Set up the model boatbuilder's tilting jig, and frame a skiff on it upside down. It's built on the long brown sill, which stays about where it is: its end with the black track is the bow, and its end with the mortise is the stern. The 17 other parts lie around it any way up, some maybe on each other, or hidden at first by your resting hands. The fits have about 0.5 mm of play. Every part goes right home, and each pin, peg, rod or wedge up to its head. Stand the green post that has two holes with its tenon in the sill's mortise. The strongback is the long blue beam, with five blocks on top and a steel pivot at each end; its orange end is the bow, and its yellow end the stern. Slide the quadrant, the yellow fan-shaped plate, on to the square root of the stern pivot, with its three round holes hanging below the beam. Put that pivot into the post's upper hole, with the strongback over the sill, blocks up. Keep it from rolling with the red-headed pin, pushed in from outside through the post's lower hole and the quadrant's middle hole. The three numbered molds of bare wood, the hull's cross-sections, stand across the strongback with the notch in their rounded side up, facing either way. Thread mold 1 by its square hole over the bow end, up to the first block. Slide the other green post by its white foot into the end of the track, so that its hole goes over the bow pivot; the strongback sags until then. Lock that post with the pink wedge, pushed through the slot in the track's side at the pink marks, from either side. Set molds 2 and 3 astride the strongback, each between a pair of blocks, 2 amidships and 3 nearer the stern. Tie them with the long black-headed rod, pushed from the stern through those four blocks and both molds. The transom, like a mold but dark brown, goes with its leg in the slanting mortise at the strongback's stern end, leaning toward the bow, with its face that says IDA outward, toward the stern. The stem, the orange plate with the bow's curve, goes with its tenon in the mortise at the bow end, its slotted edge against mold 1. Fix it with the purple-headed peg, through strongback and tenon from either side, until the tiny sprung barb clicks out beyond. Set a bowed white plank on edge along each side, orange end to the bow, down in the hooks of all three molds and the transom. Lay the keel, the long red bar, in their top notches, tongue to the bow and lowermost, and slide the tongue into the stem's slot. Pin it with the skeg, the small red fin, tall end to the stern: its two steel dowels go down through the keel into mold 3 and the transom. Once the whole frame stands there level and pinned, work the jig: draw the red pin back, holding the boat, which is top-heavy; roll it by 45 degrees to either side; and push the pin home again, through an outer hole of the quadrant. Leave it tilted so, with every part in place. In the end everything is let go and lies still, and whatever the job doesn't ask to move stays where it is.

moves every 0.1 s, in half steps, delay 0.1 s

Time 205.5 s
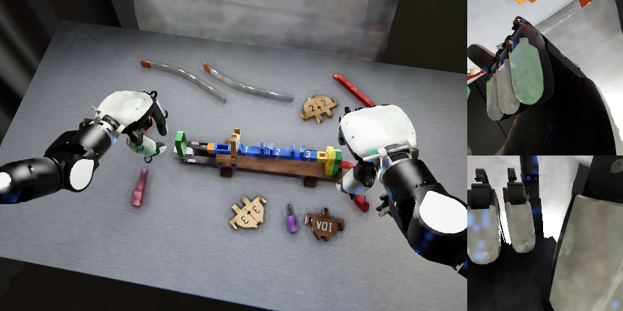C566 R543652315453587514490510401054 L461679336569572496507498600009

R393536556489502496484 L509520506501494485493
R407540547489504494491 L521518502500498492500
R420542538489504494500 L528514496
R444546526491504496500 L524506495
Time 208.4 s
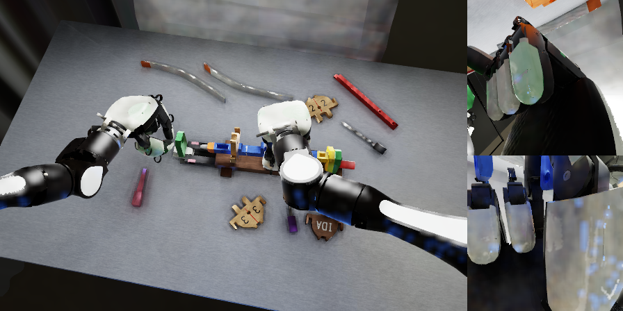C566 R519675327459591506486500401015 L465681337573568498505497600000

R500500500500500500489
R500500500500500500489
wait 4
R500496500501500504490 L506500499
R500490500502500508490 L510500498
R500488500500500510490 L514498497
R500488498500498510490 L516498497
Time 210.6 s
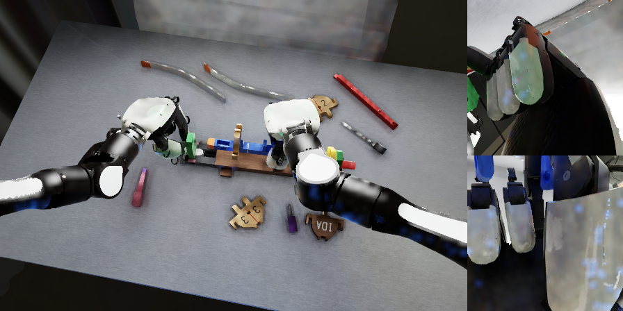C566 R520672326450586507487500401015 L474681336573568498505497600000

L504498499
hold
hold
hold
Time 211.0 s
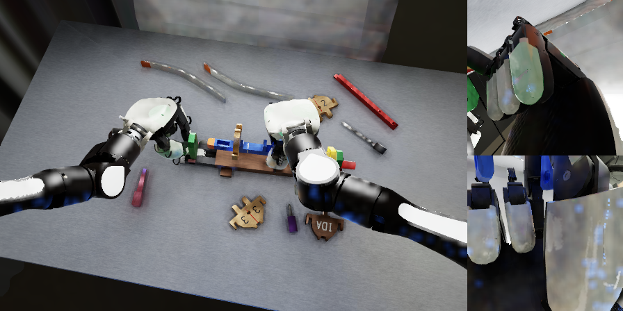C566 R520672326450586507487500401015 L475681336573568498505497600000

hold
hold
R500498498
R500500498
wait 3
L504500499
L508500498
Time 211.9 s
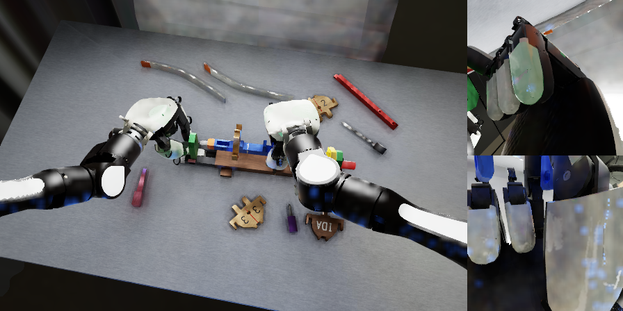C566 R520672326450586506487500401015 L475681336573568498505497600000

L510500498
L514502497
L514502497
L516502497
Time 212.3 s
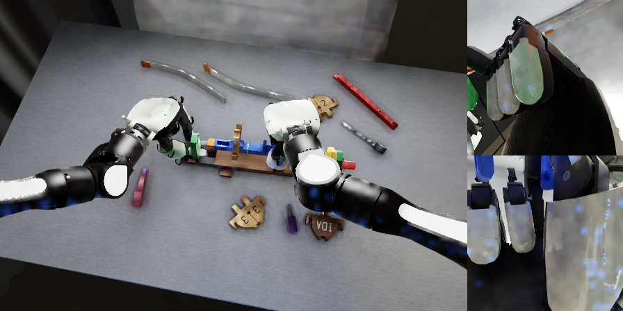C566 R520672326450586507487500401015 L476681335573568498505497600000

L514500497
L514500497
L510500498
L505500497
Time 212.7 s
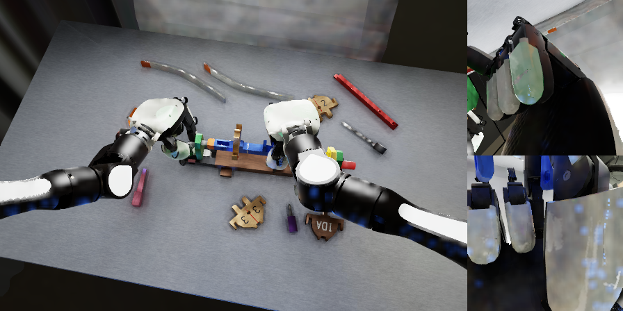C566 R520672326450586507487500401015 L478681335573568499505497600000

L505502497
L504502497
L504502497
L504502497
L504502497
L504502497
L504502497
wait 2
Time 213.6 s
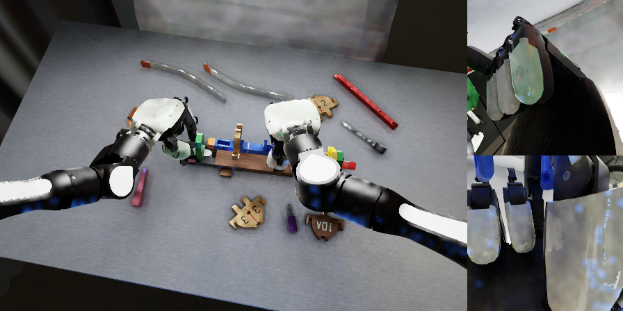C566 R520672326450586507487500401015 L478681335573568499504497600000

L506500499
L510500498
L512500498
L516500497
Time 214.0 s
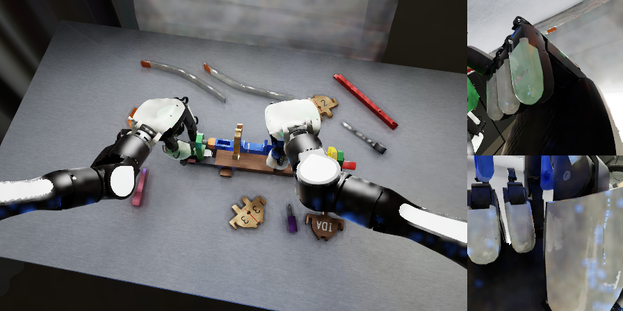C566 R520672326450586507486500401015 L478681335573569500504497600000

L519500494
L523500493
L521498494
L521498492
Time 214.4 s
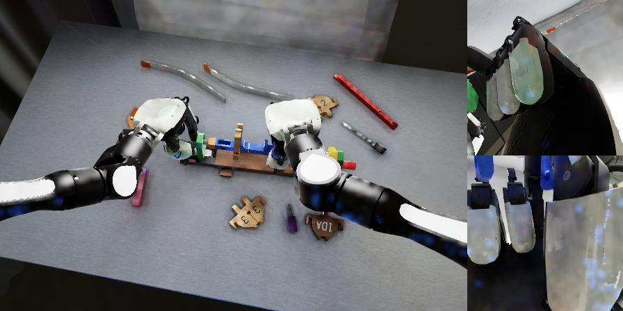C566 R520672326450586507486500401015 L479681336572569500503496600000

L519498492
L519498492
L519498492
L517498493
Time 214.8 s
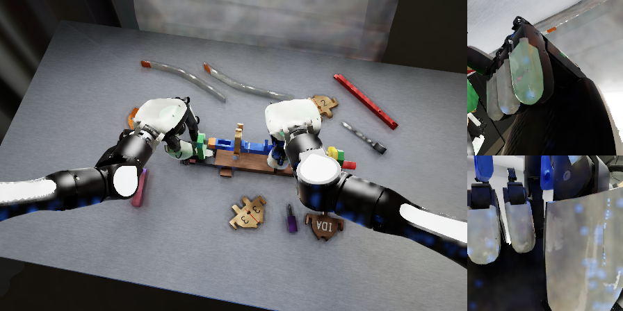C566 R520672326450586507487500401015 L481681335573568500504497600000

L504502497
hold
hold
R502500502500502498515
R502498500500502498515
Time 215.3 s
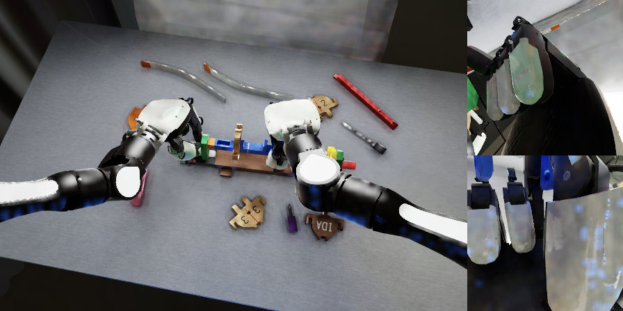C566 R520672326450587507486500401016 L481681335573568499504497600000

R500500500500500500512
R500500500500500500507
R500500500500500500506
R502500502500500500505
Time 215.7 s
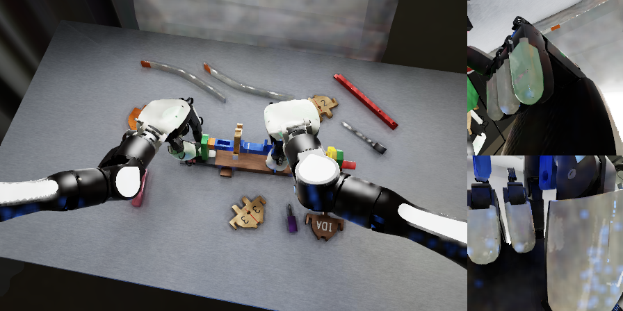C566 R520672326450586507487500401020 L481681335573568499504497600000

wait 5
R508484498 L482500502
R518470496 L462500504
R514442499501496506505 L432490506500500512514
R506424501502490510505 L406482511503500526512
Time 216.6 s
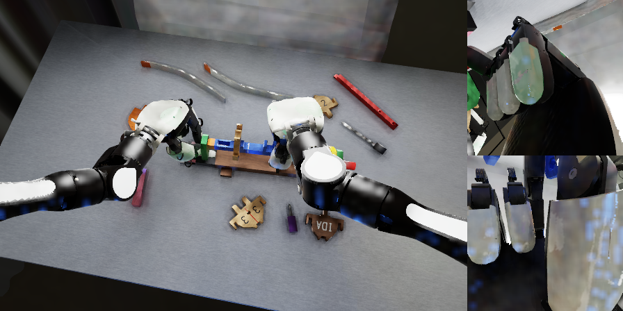C566 R522665326449586505489500401021 L478682332572569494508500600002

R464414501504478518506 L377462519509498537530
R428416498503468526506 L361450520512498540526
R390444489503460526507 L356442517514498540540
R371468485502456522506 L354442515517500542533
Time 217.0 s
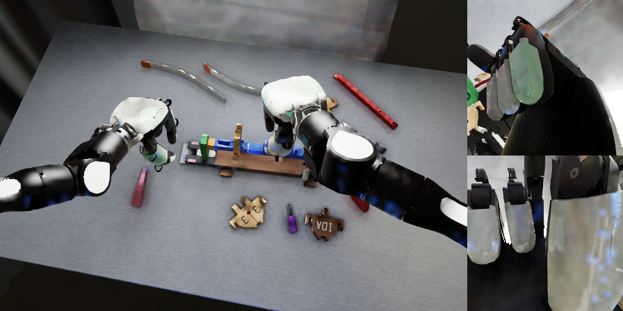C566 R507651325437578494511502401023 L458676332552585495513498599031

R365498476503452514507 L353444511518500541540
R364514472506454509506 L353446509520498541534
R369528467509450504507 L357448508522498538540
R372538460513446502506 L361448510524498538534
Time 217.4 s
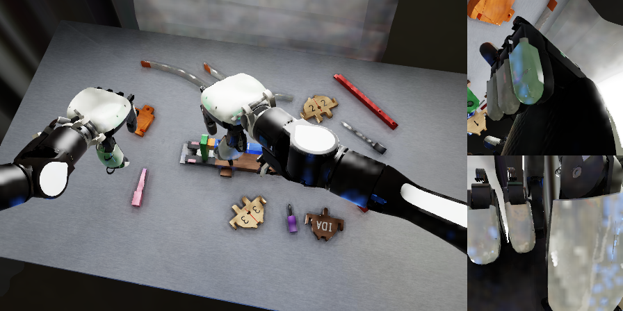C566 R485653321437575479539507408026 L439670331534594501517493598065

R377544457514440499507 L369450510524500536527
R383548456517434494507 L380450510523502532518
R392546460516434491507 L396452513520504531512
R401540463515434491506 L413456513518504527508
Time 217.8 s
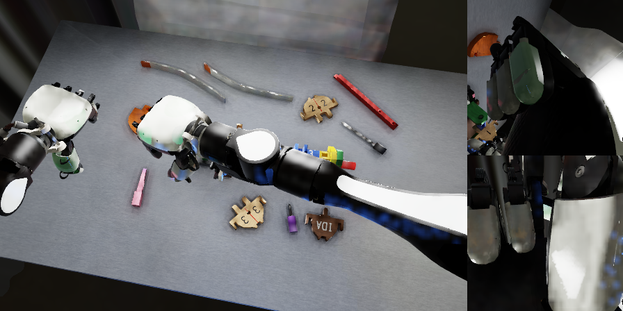C566 R460662312455580462578514439029 L418665330515598511522486597087

R423542473509436486505 L434460515514504520506
R441546479506440480500 L448464515512502518505
R466550493504452481500 L465468517511502512500
R481548496500462482500 L479470516509500506500
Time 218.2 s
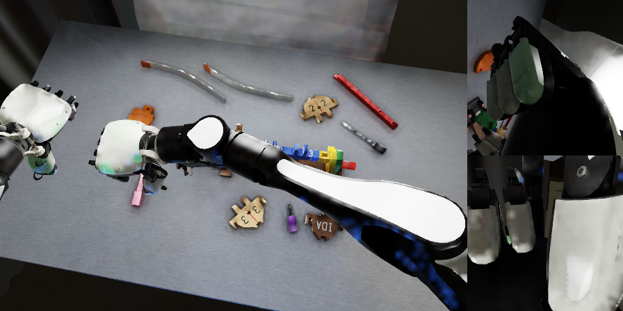C566 R451670308479585452595507470030 L412664330509599513524485596088

R491548494499474486500 L483472518507500507500
R495550495500484492500 L487474517507500505500
R498546488499494496500 L487474517509500504500
R500542488 L487474517509500504500
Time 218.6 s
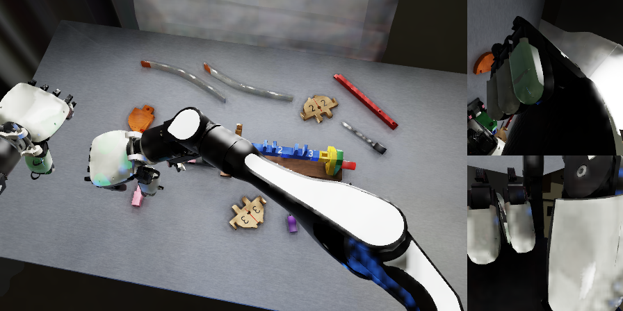C566 R450679307491587451598501483030 L411662330508599514524484596088

R498522492 L490480512507500505500
R497508496 L493488507
L498494502
hold
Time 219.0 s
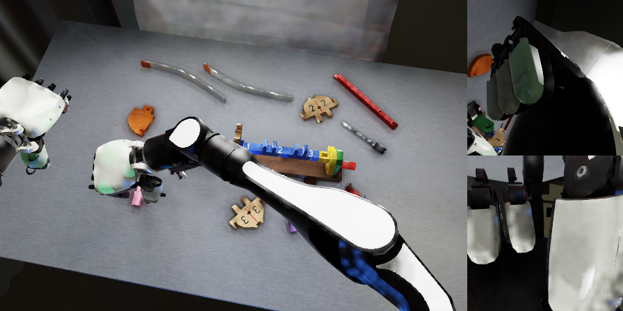C566 R450681306491587451598500483030 L410660332506598517525482595088

hold
hold
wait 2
R498510500500496500500
R496520499500490500500
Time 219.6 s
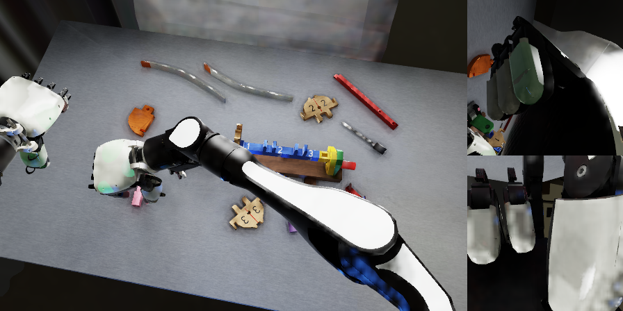C566 R449682306492587451599501484030 L410660332506598517525482595088

R497524495498494498500
R498526490
R500520492
R501516494
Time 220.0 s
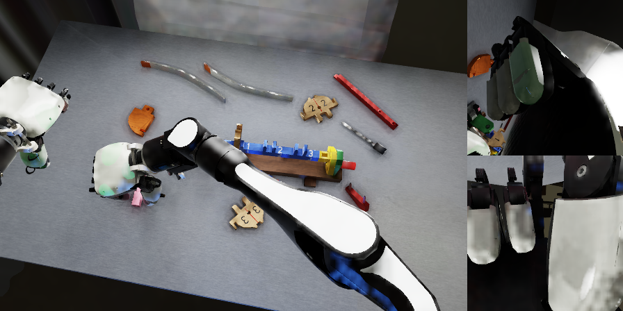C566 R449685305493587450599500486030 L410660332506598517525482595088

R501510496
R500508498
R500504498
R500504498
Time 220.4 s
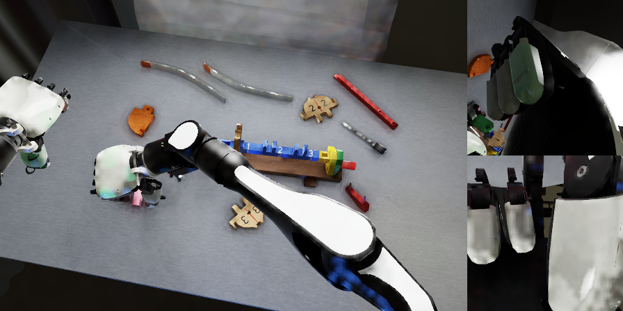C566 R449686305493586450599500486030 L410660332506598517525482595088

R502504498
R502504498
R502504498
R502504498
R502504498
R502504500
R502504500
R500504498
R500502498
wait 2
R500502498500500500468
R500502498500500500468
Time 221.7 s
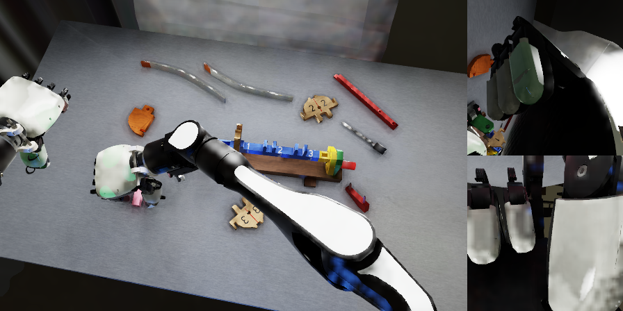C566 R449687305493586450599500486017 L410660332506598517525482595089

R500502498500500500482
R500500498500500500490
R498500498500500500490
R500500498500500500490
R500494500
R498490500
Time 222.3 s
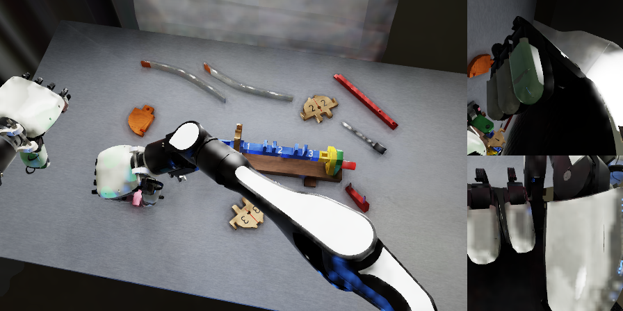C566 R449687305493587451599500485014 L410660332506598517525482595089

R498482502
R499474504
R500464508
R500458512
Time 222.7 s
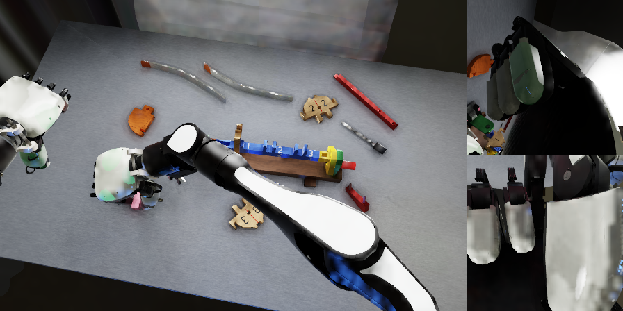C566 R449686303494586449599499486014 L410660332506598517525482595089

R499458516
R499466516
R500478512
R500484510
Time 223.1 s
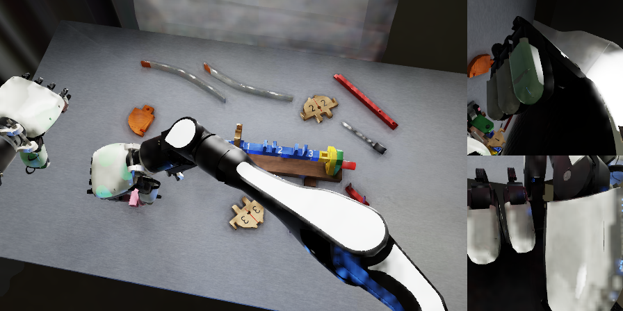C566 R449682304494586450599499486014 L410660332506598517525482595089

R500484510
R500484510
R500484510
R500488510
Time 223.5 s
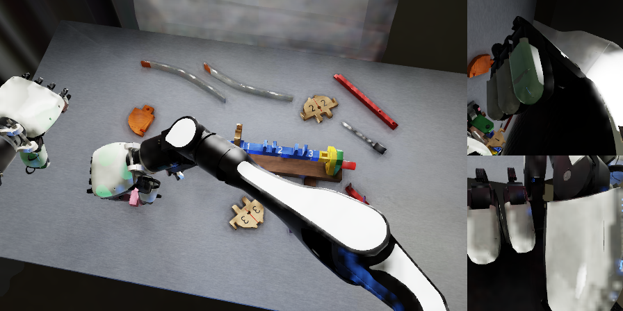C566 R449681305493586450599500486014 L410660332506598517525482595089

R499494504
hold
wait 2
R493490504507502505490
R487480505512506508490
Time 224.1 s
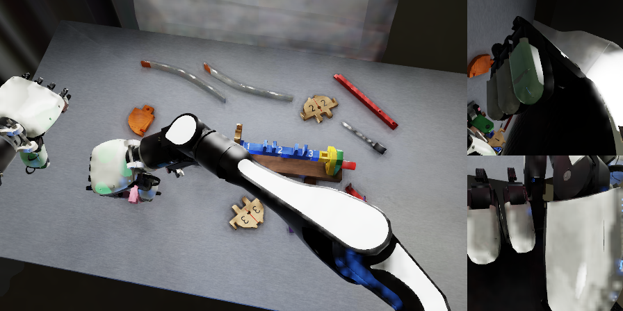C566 R448680306491588453599502485014 L410660332506598517525482595089

R484470509519514513490
R485466517524520518490
R501466524526530517490
R514470528526538515490
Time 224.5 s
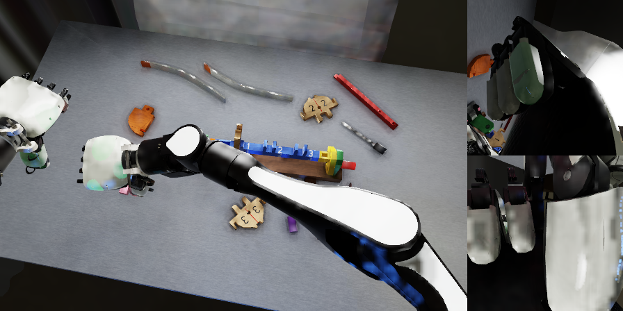C566 R445672312475594475594518472014 L410660332506598517525482595089

R534474526519542504490
R546482513505544495490
R555480511503538483490 L509500496501506504500
R561472518507532476490 L521502492502510510500
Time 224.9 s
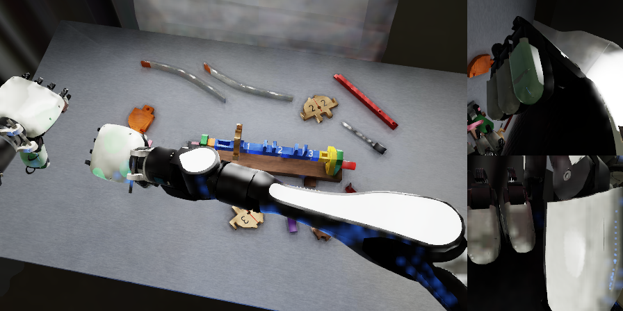C566 R455668316477597491585515450014 L411660331503598518527482595089

R573466510492534469490 L538504484505516515496
R587466507486530460490 L551506480506520517500
R603460504478528453490 L567510470506524521492
R613458504476524450490 L577510466507528527493
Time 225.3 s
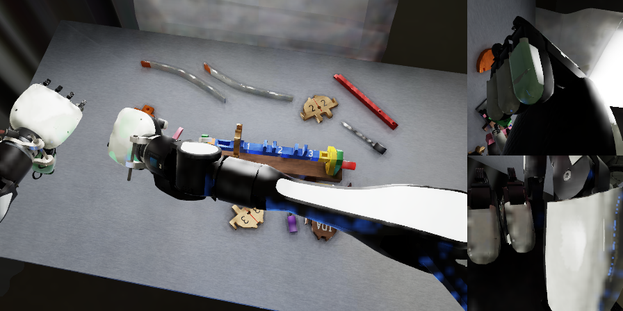C566 R470661319501599487577491436014 L417660329490597523542483589087

R606460499473518455490 L586512460507530527489
R598464501475514458490 L590512460507532527491
R582470500479512467490 L593514457506532527488
R569474498482508473490 L591512457504530528491
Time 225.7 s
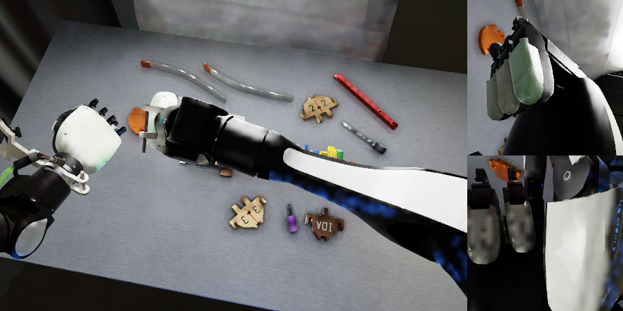C566 R490654319528592471563460433014 L431660323471589536565491576075

R551480498486506480490 L591512457503530526488
R538484498487504484490 L590512460504532528491
R520492500492502491490 L590512460504532528488
R506498499 L590510460503530526492
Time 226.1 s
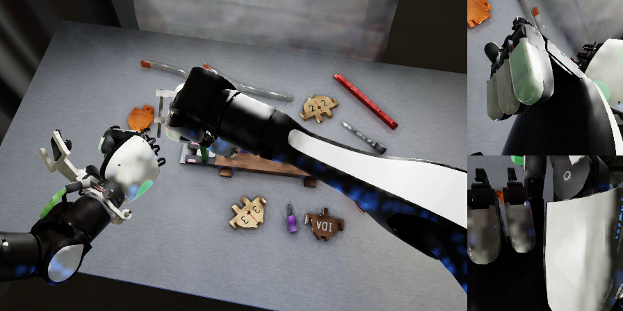C566 R498651319537585463556448436014 L446660317458577549580505560061

L588508460503530526489
L586508460501530526492
L584508463502532528489
L583506465503532526492
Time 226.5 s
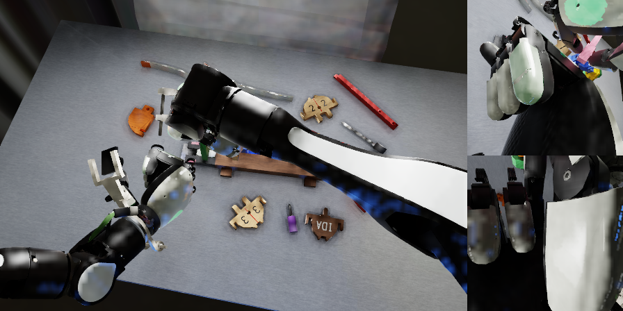C566 R498651319537585463556448436014 L462659311452560564588526541048

L581506467503532526489
L578504470503530526492
L576504472501530526490
L575502477503530526493
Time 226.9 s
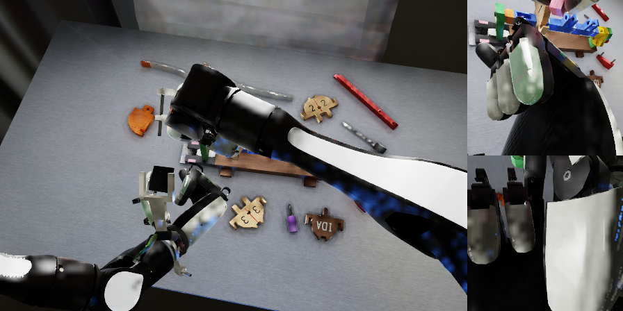C566 R498651319537585463556448436014 L473659307454547575587543526038

L574500481503530526500
L570498484505530525500
L564496491505528524500
L557496499505528524500
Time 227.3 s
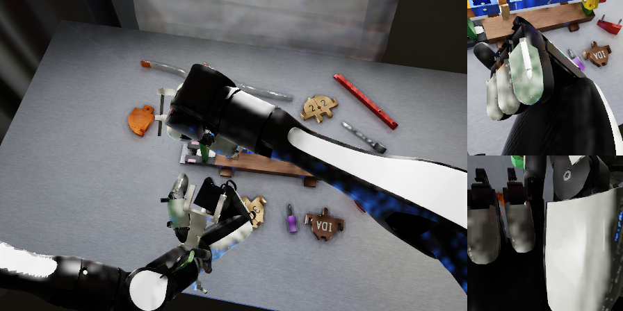C566 R498651319537585463556448436014 L487658305464532588578562509035

L546494507506522521500
L537492511506518517500
L531490520504514511500
L524488530504508507500
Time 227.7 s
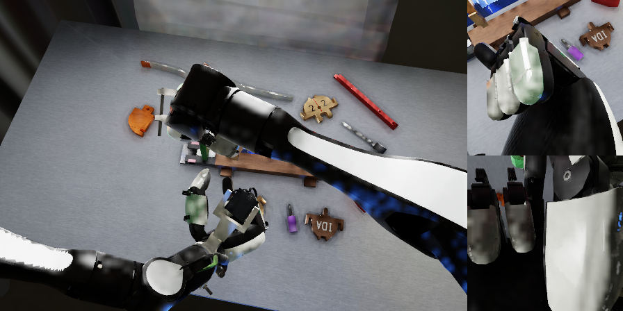C566 R498651319537585463556448436014 L493657307472524593570571502035

L519488535
L515488534
L510492520
L506496509
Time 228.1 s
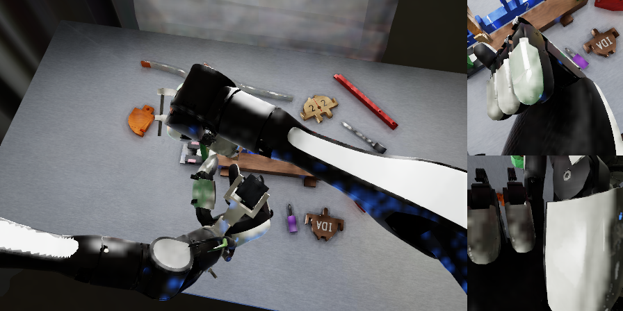C566 R498651319537585463556448436014 L495655312472523593569572503035

L504498501
L506498499
L506498499
L504498499
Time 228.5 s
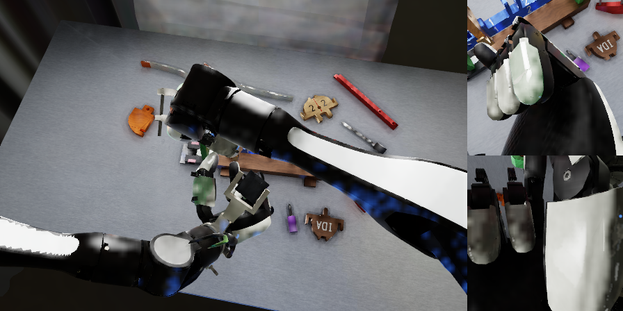C566 R498651319537585463556448436014 L495655312473523593569572503035

hold
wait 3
L502494512498500502500
L504488522
L504486528
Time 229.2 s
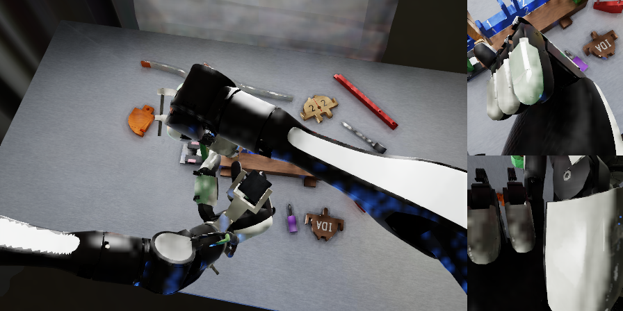C566 R498651319537585463556448436014 L496654314473524593568573501035

L506490527
L504494522
L504494520
L505496513
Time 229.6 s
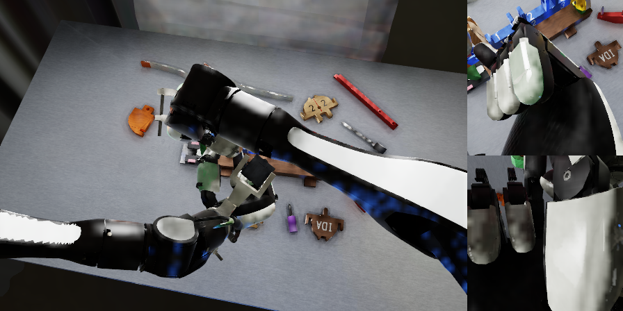C566 R498651319537585463556448436014 L497652318473523593568573502035

L504498509
L501500506
hold
hold
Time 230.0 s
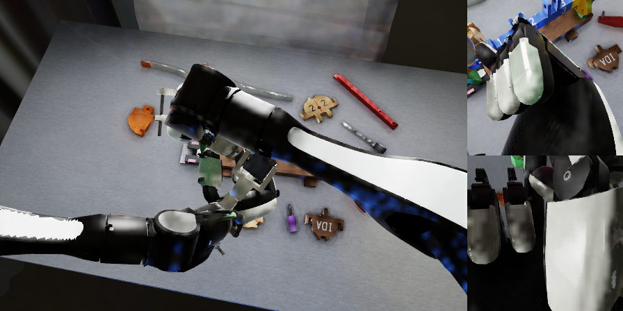C566 R498651319537585463556448436014 L497652319472523593569573502035

hold
hold
L500500500500500502467
L500500500500500502467
L502502500498500500482
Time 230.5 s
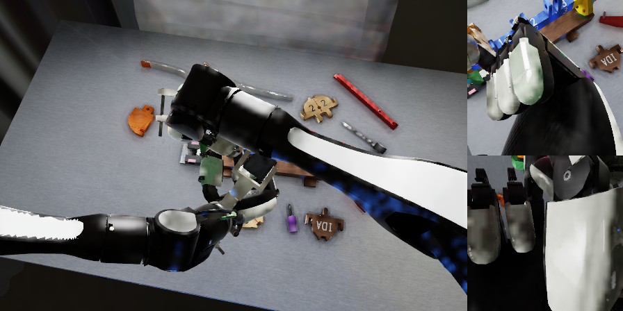C566 R499651319537585463556447436014 L497651320472523593568573502019

L502502498498500500484
L502502498500500500485
L502502498500502500485
hold
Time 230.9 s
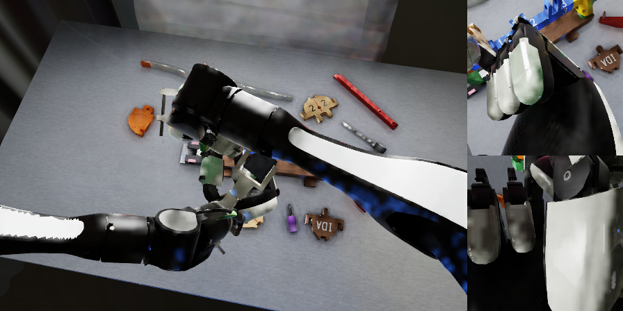C566 R499651319537585463556447436014 L497651320472523593568573502019

hold
hold
hold
R498500500500500502516
R498500500500500500516
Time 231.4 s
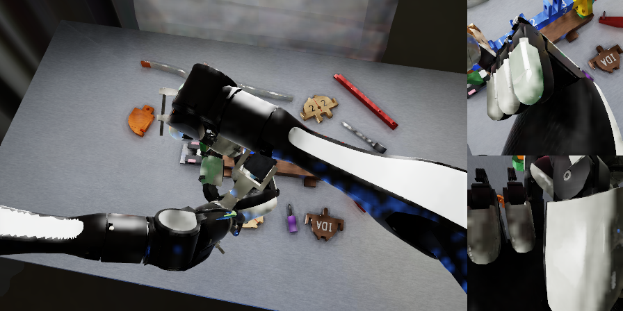C566 R499651319537585463556447436014 L497651320473523593568573502018

R498500498500500500512
R498498500500498500507 L502498500500500500491
R500498500500498500505 L502498500500500500491
L500498500500500500491
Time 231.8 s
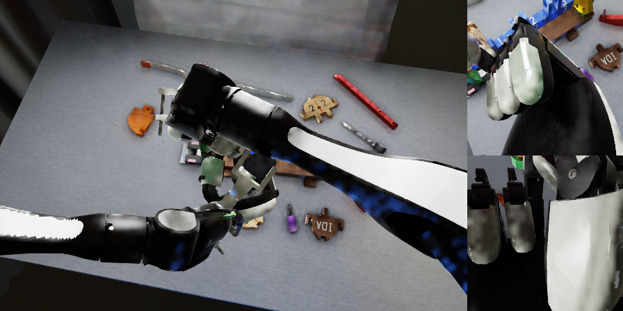C566 R498651319537585463556448436020 L497652320473523593568573502013

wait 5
R495486507
R488472513
R496448521505504507511 L498514490493502497491
R506430527513508514511 L500530478486506493491
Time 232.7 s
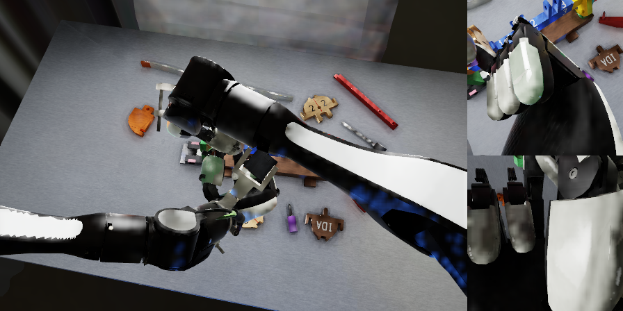C566 R498647321536585463556448436023 L498651320474523594569573501013

R544418526520512520522 L496550460475510487491
R586424522522518520520 L493552455473514485491
R627450505523526514529 L482558449466512482491
R642474488526532509524 L474562442461510477491
